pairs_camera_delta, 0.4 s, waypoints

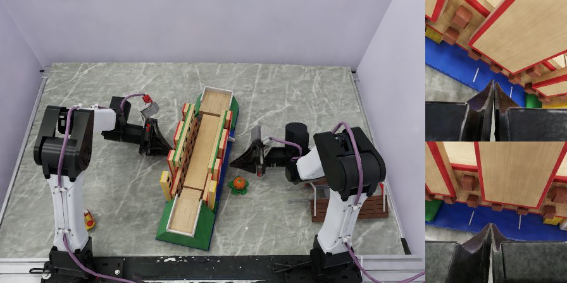R 61 66 1029, -100 2 10, 4 -85 53, 0. L -122 30 1047, 98 17 10, 3 37 -93, 0. Camera 974, 3 -52 -85

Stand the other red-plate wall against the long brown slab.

R: position x=-14 y=-4 z=+2 rotation rx=-0.1 ry=+0.0 rz=+0.0 grip=+1 | L: position x=+14 y=+6 z=+2 rotation rx=-0.2 ry=-0.3 rz=+0.3
